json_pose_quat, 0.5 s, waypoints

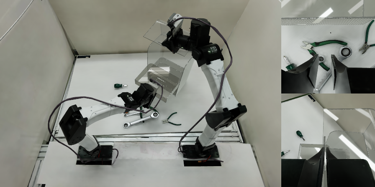R 415 -84 447, 63 73 -25, 77 -61 19, 3. L 263 -11 152, 59 -42 -69, -61 -79 -3, 24. Camera -184 13 956, 53 2 -85, 0 -100 -3
{"right": {"position": [0.415, -0.084, 0.447], "rotation": [0.201, -0.683, -0.396, -0.581], "gripper": 0.003}, "left": {"position": [0.263, -0.011, 0.152], "rotation": [0.112, 0.867, -0.301, 0.380], "gripper": 0.024}}

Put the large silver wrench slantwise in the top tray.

{"right": {"rotation": [0.200, -0.682, -0.396, -0.581], "gripper": 0.000}, "left": {"position": [0.205, 0.046, 0.100], "rotation": [0.136, 0.818, -0.496, 0.258], "gripper": 0.044}}
